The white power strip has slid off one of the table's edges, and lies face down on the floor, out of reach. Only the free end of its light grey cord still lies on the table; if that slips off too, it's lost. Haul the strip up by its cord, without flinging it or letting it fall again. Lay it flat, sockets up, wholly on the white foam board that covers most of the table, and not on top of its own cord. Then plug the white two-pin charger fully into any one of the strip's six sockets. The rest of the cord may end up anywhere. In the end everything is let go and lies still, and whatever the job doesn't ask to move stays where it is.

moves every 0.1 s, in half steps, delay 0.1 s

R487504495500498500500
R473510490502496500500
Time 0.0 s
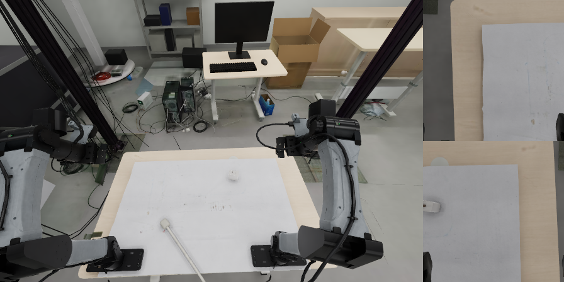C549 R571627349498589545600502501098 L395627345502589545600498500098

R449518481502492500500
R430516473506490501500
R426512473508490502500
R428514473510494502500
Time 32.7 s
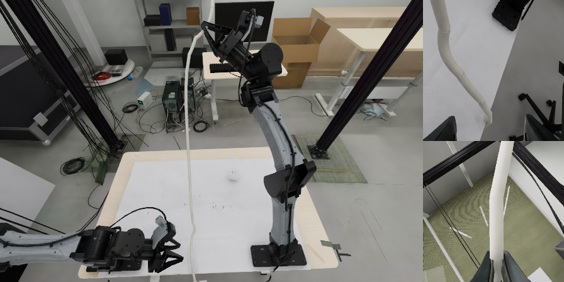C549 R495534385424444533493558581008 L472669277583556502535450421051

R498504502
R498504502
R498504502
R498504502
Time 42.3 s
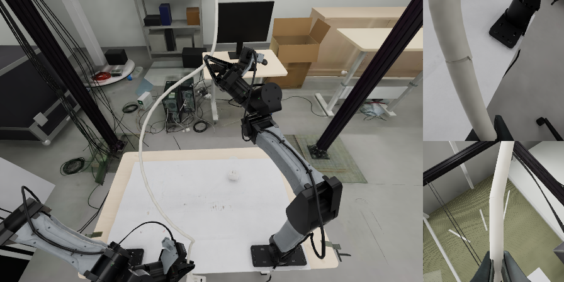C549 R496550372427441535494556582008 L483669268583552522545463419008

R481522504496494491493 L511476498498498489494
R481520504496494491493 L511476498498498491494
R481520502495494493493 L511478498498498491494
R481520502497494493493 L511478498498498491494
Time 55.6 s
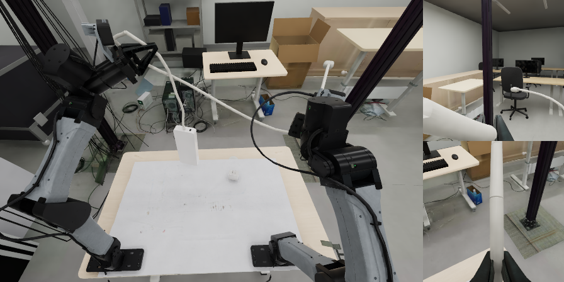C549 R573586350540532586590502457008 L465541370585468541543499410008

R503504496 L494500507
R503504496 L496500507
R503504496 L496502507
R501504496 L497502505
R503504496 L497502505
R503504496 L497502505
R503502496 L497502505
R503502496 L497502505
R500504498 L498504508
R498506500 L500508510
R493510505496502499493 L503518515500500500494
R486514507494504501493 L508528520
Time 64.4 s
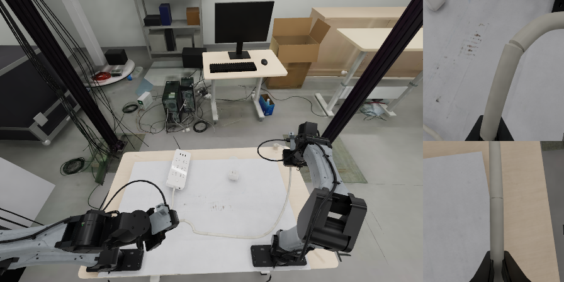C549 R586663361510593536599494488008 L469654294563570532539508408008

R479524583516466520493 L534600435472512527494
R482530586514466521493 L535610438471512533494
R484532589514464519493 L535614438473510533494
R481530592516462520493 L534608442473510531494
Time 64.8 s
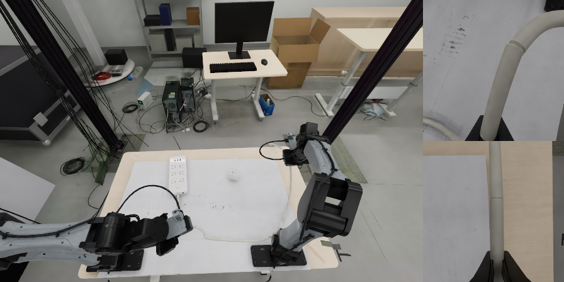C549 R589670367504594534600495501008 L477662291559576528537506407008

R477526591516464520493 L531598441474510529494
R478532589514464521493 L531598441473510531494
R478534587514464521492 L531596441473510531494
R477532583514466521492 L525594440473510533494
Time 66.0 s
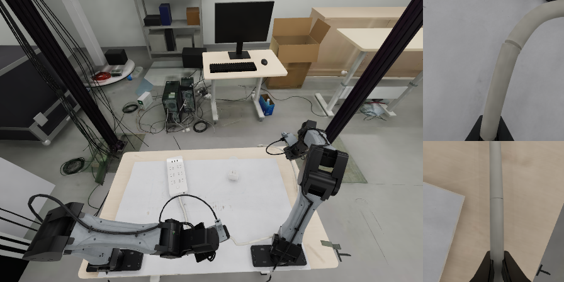C549 R598687386494596528593496536008 L500682289545586523537506407008

R456510536509490526492 L470564439476510528494
R456510536509490526492 L470564439476510528494
R454508533509492526492 L466562438474510525494
R451504531509494526492 L464556437474508525494
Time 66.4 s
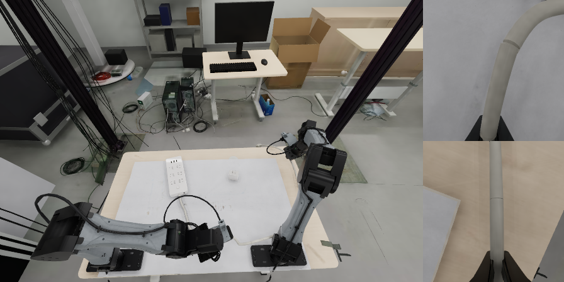C549 R599689388492596527592496539008 L502684289543587523537506407008

R450502526509496526492 L460552439477508524494
R450500526509496526492 L460550439477508524494
R450500524509498526492 L458550438477510524494
R450500524509498526492 L458552438477510524494
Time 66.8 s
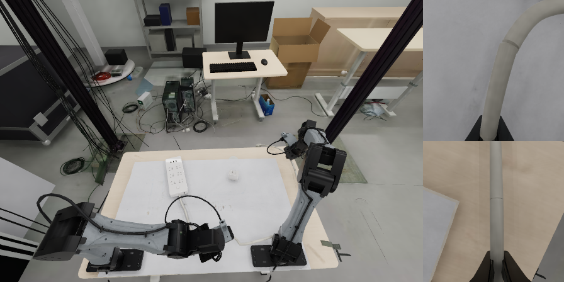C549 R599689388492596527591496540008 L503685289543587523537506407008

R450500524509498526492 L458552438477510524494
R450500524509498526492 L458550438477510524494
R450500526509498526492 L458552438477510524494
R450500524509498526492 L458552438477510524494
R450500526509498526492 L458552438477510524494
R450502526509498526492 L458552438477510524494
R450502524509498526492 L458552438477510524494
R450502524509498526492 L458548444477508524494
R450500524509498526492 L460540457479506520494
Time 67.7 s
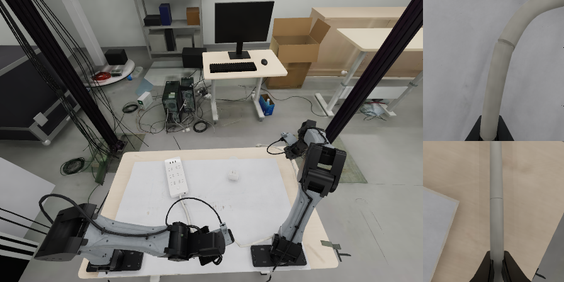C549 R599689389492596526591497540008 L502687286542589520536505407008

R450500524509498526492 L463530470484504517494
R450500524509498526492 L468526475487504516494
R450500524509498526493 L468524477487504514494
R450500526509498526492 L468524477487504514494
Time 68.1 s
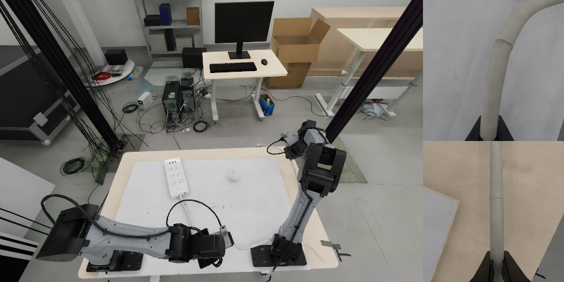C549 R599689388492596526591497541008 L501688284540590518535503406008

R454500523509500524492 L470524477489504514494
R461496521510500520493 L470524477489504514494
R463494519509500518492 L470524477489504514494
R463494519509498518492 L470524479489504514494
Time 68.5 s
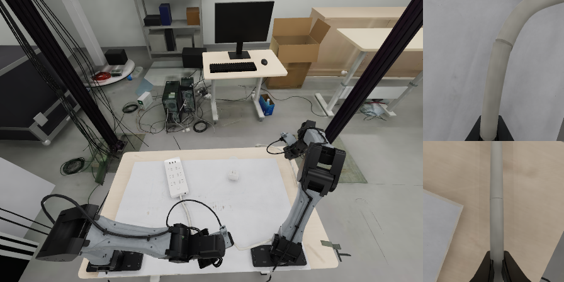C549 R598690389489596527592499540008 L501688284539590518535503406008

R463494519509498518492 L470524477489504514494
R463494519509498518492 L471522480489504512494
R463494519509498518492 L475520483489502512494
R465494519509498518492 L475520485492502511494
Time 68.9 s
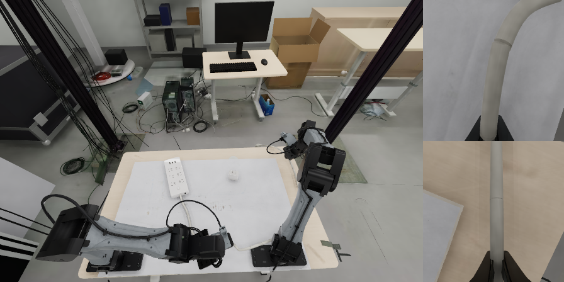C549 R598690389489596527592500540008 L500688283538591516534502406008

R468494518509498516492 L477520485492502511494
R474496515507498514492 L476520487492502511494
R479494514508498512492 L476518487492502511494
R481496512506498509492 L476518487492502511494
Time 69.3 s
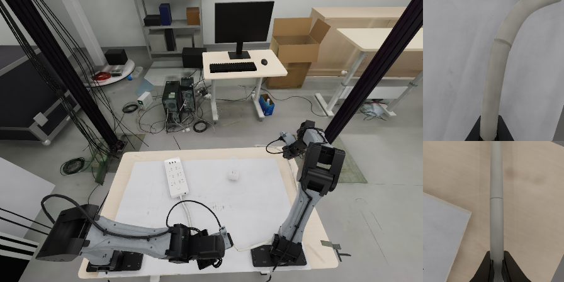C549 R596690390485595528592502540008 L500689283538591516534502406008

R483496513506498509492 L476518487492502511494
R483496513506498509492 L476518487492502511494
R483496513506498509492 L478518487492502511494
R483494513506498509492 L480516488494502509494
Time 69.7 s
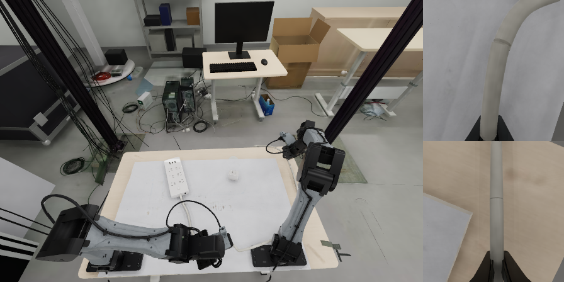C549 R596690390485595528592503540008 L500689282538591515534501406008

R483494513507500507492 L483514492496502507494
R483494513507500507492 L485512495496502507494
R483494511507498507492 L485512495497502505494
R485494511507498507492 L485512495497502505494
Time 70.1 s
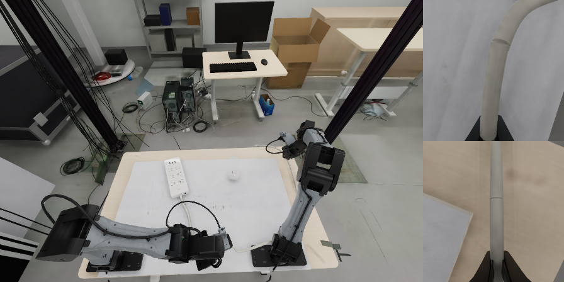C549 R596690390485595528592503540008 L499689282537592513534500406008

R485494511507498507492 L487512495499500506494
R485494511507498507492 L486508497
R485494511507498507492 L486508497
R485494511507498507492 L488508500
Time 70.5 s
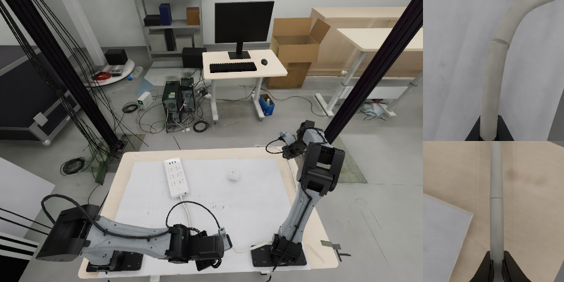C549 R595690390485595528592503540008 L499690281537592513534500406008

R487496512507498507492 L488508500
R490496508505498505492 L488508498
R493498507 L488508498
R495500503 L488508500
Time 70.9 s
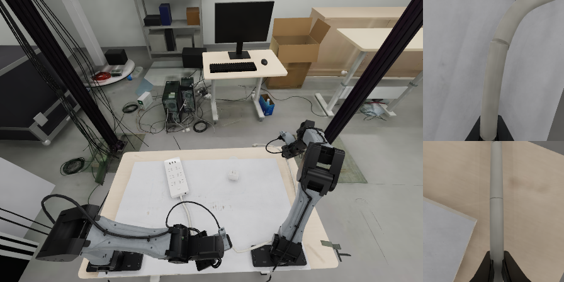C549 R594690391482594530591505541008 L499690281537592513534500406008

R495500503 L488508500
R495500503 L488508500
R496500501 L488508500
R498508502502500500537 L488516500499500506539
R498518502502500500537 L488522500499500506539
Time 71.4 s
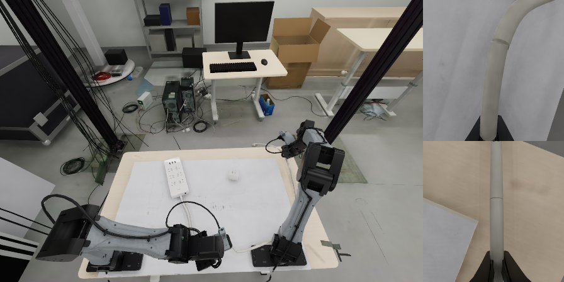C549 R594690391482594530591505541013 L499690281537592512534499406014

R498524498500500502527 L487526502501500506525
R496532489 L491524504
R497512485 L493500505
R500496482496502501500 L493478505504498501500
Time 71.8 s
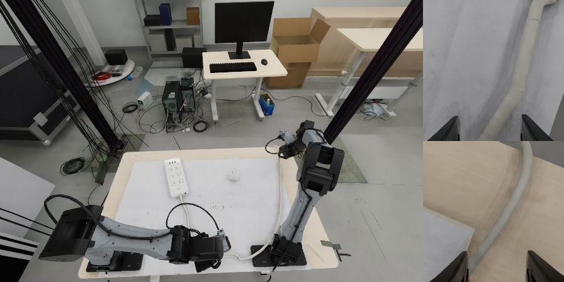C549 R594690393481592533591504541044 L497693280534593510534498406045

R501456476500506502500 L485438503504492501500
R503420468504508501500 L479402504504486501500
R483402452514514503509 L478382526504476499511
R463398439524518503509 L475386552504468499511
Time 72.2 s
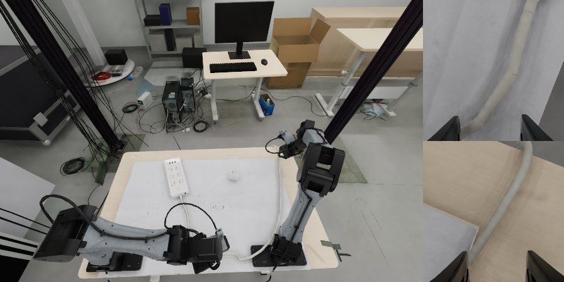C549 R593687392481592534591504540046 L496687279533594510538496408048

R445428429528520504511 L462426576505462505515
R443456441530522502507 L455456589504460511509
R441474457532520503500 L460468588506464509505
R442476466535522501506 L466462585505466507509
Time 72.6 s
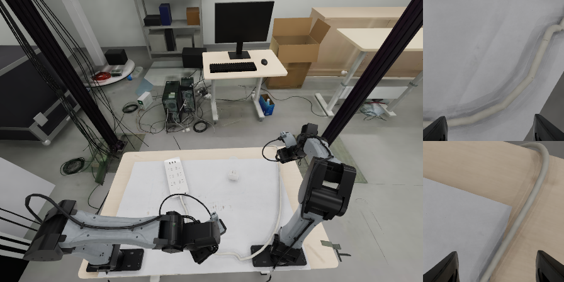C549 R584677379482587546594502533059 L493677287531594513554494416064

R445470468536524501506 L472458584505468503509
R451466471539526500500 L475458583505468503505
R455464470539528498506 L473460580505468503509
R457468469539530498506 L473462580505468505509
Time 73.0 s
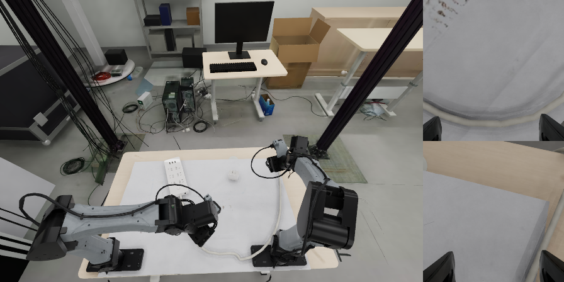C549 R571676371483579559596500527065 L490673299527595517569493428075

R459470469537530497500 L472466578505468507505
R459472471539532500507 L469474581504468509509
R461474474541534500506 L463480580502466509509
R468478475536534501500 L462484576502468511500
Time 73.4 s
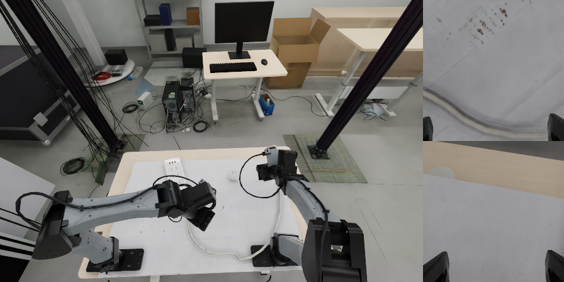C549 R559674363487569571598497520074 L488669310523595520581492441088

R468482479538536502500 L460486577502468509509
R467484483540540502500 L460486577502466509509
R474488487536538501500 L459490569502470509500
R477488491536540503500 L457492571502468509500
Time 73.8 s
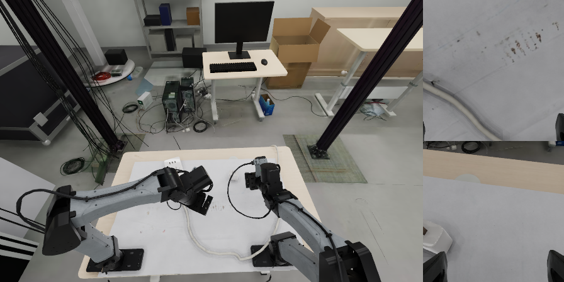C549 R545676356490559580599496516075 L484668321518596521590492457098

R478488498540544504500 L452496574502466511500
R484490501536540505500 L456496566502470511500
R481498502536540505500 L451500568502468511500
R480494508541542508500 L447502569502468511500
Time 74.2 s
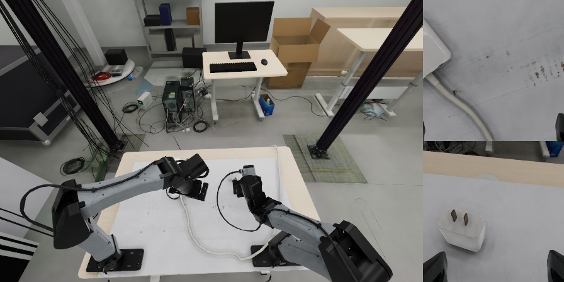C549 R535680353496551586599493509075 L479669331513597522596493474098

R478494508539538510500 L448502565502470509500
R476492505540536512500 L443508568502468511500
R474484509544538515500 L439512569502466511500
R478482508540534514500 L444510562502470511500
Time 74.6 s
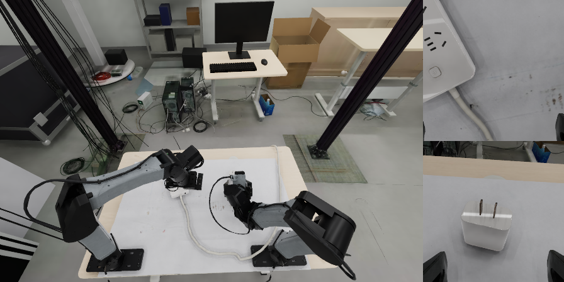C549 R526687352503542591600491501075 L473671340508597521599493491098

R485472511536532515500 L442512566502468511500
R497458514535530519500 L444510566502468509500
R502464511528526514500 L446508564502470509500
R511474506521522508500 L448508557502472509500
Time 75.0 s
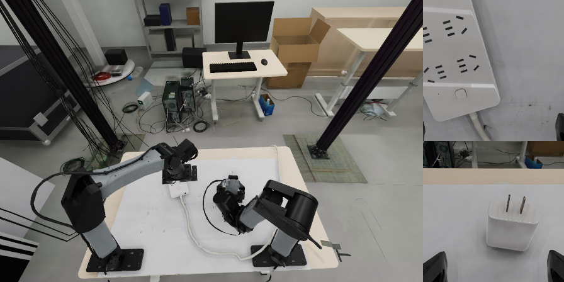C549 R520688352508532594600495494075 L465675349503598519599495509098

R519476506515518507500 L455504548504478509500
R522476504513516505500 L461502543504482509500
R522480502511516504500 L463500539504484509500
R522482502510514502500 L466498536504488511500
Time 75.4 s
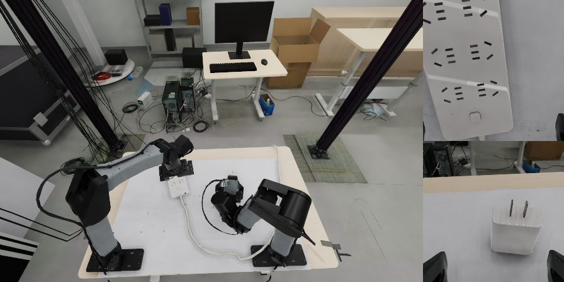C549 R519687353509529595600498491075 L460678355500598518598496522098

R522484502510514502500 L469498530504490511500
R520484502508514502500 L470496527504492511500
R520484502508514500500 L468496524504492511500
R520486502508514500500 L466496526504492511500
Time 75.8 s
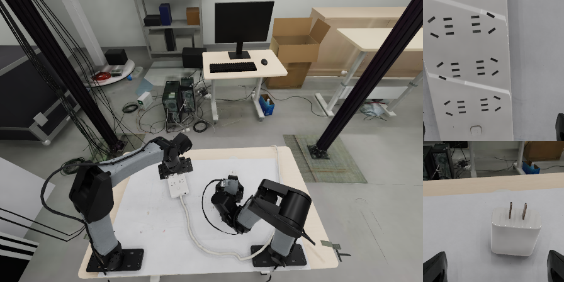C549 R519687353510529595600499490075 L459679358499598518596496527098

R520486500508512500500 L468496526504492511500
R520486500506512499500 L471496521504494511500
R520486500506512499500 L476494516504498511500
R520488500506512499500 L479492512504500511500
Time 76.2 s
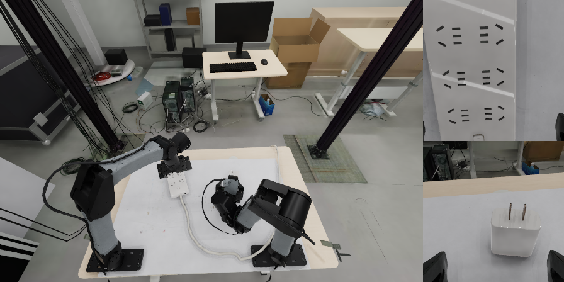C549 R519686353510528595599499490075 L457680360498598518595496531098

R520488500507512497500 L479492512504500511500
R520486500507512497500 L479492512504500509500
R520486500507512497500 L479492512504500509500
R520488500507512497500 L479492512502500511500
R520486500507512497500 L479492512502500511500
R520486500507512497500 L477492512502500511500
R520486500507512497500 L476492509502500511500
R520486500507512497500 L476492507502500511500
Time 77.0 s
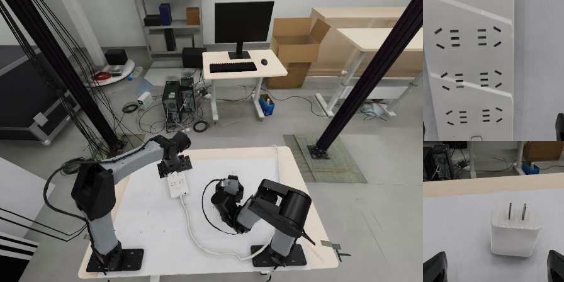C549 R519686353510528595599499490075 L458679361499598518595496531098

R520488500507512497500 L476492507502500511500
R518488502506510499500 L476492507502500511500
R514490501504508499500 L476492507502500511500
R512492500504506501500 L476492507502500511500
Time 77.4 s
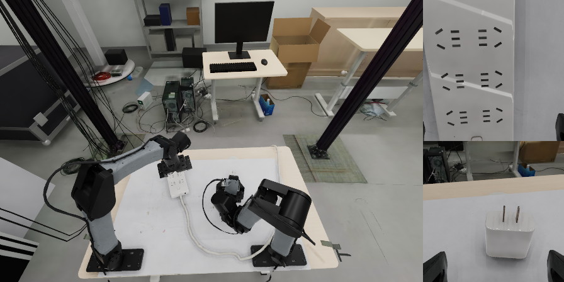C549 R521686353513527595599498487075 L457679361498598518595496531098

R510492500504506501500 L480494506502500509500
R510492500504506501500 L487496503503502507500
R510492500504506501500 L494498501
R508492500504506501500 L496498499
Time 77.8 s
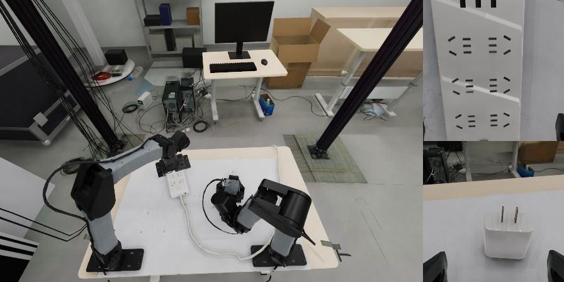C549 R521686353513527595599498487075 L455679362495598519595498533098

R508492500504504501500 L496498499
R508494500
R508494500
R508494500
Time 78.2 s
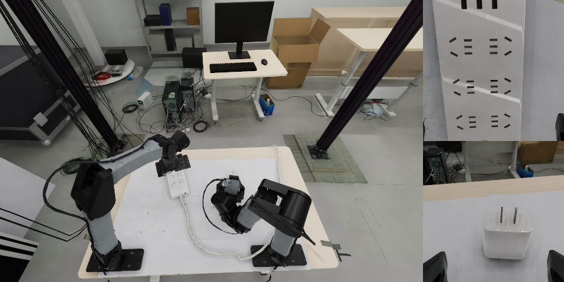C549 R521685353513526596599498487075 L455679362495598519595498533098

R508494500
R508494500
R508496500
R508496500
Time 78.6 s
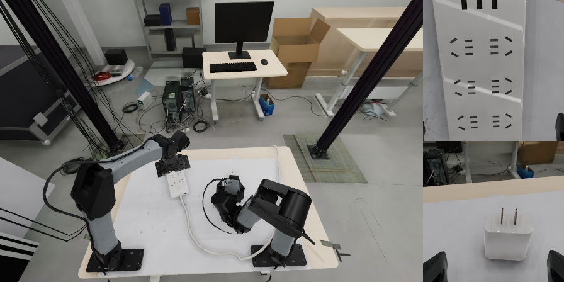C549 R521685353513526596599499486075 L455679362494598519595499531098

R508496500
R512500502500506500500 L498504502
R513502505500506500500 L495510503
R518512514496508499500 L490526508
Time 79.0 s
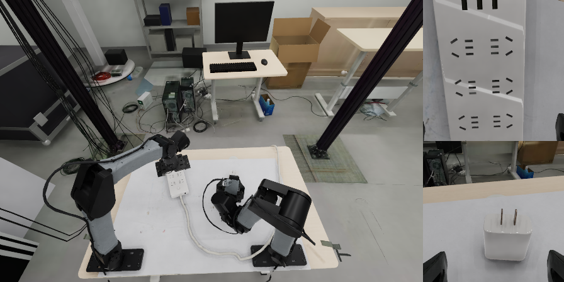C549 R521685353514526596599499486075 L455679362494598519595499531098

R520522521492510498500 L485542511500498500500
R523530529490510498500 L485556511
R516536532490508500500 L489562512498498500500
R512534533492504500500 L496564511
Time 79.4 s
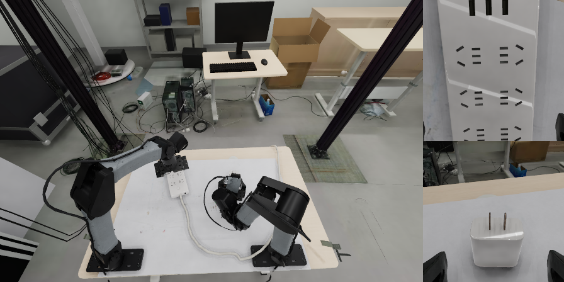C549 R524687356519528594598498481075 L452683363494598519595500532098

R503526533 L500560508
R499514526 L503546505
R495508525 L504540503
R493506523 L504536503
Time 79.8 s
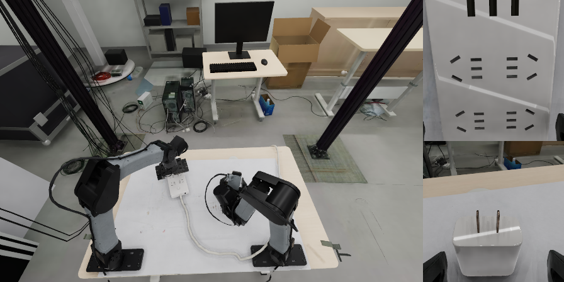C549 R526691360522530593598497478075 L451690364493598519595500532098

R495508524 L502538500
R496506522 L500538498
R496504518 L500534498
R497506516 L500532498
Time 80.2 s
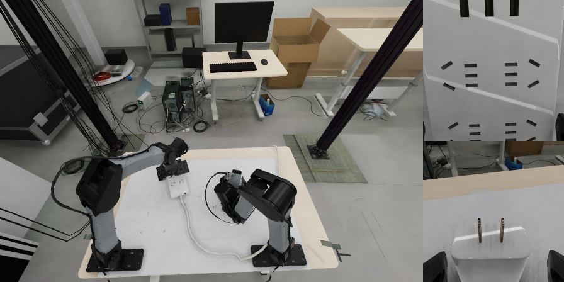C549 R527692363521530593598498478075 L452693365494598520595500532098

R497506516 L500532498
R497506516 L501532496
R495504513 L499528496
R494502509 L499524496
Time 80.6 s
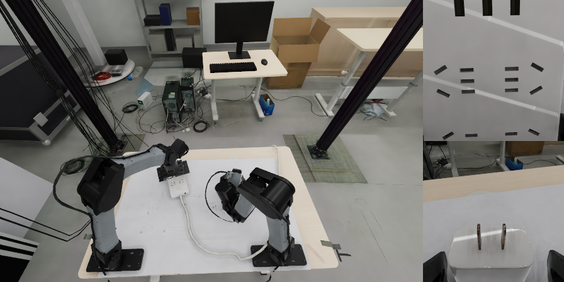C549 R527693364521530593598498479075 L452695365494598520595499532098

R494504507500496500460 L499520496498498500460
R497504505498498500460 L499520494498498500460
R497504505498498500460 L497520493498498502460
R499506506498498500460 L497520493496498501460
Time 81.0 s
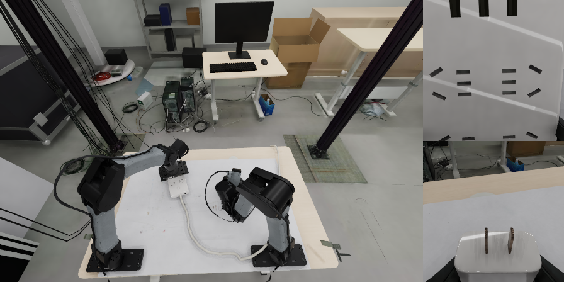C549 R526692365520530593598498479047 L452695365494598520595499532085

R499504504498498500460 L496520491496498501460
R499504504498498500460 L498520491
R499506504 L497520493
R499506504 L497520493
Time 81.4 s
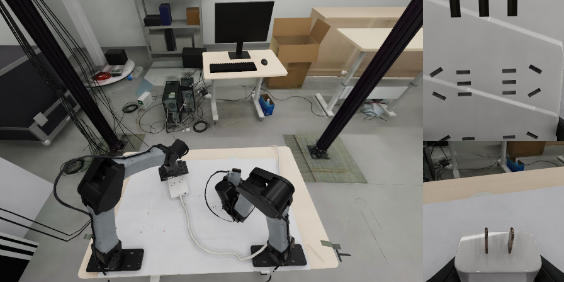C549 R526693365520530593598498479047 L452695365494598520595499532085

R499504504 L497520493
R499506504 L497520493
R499506504 L497520493
R499506504 L498520491
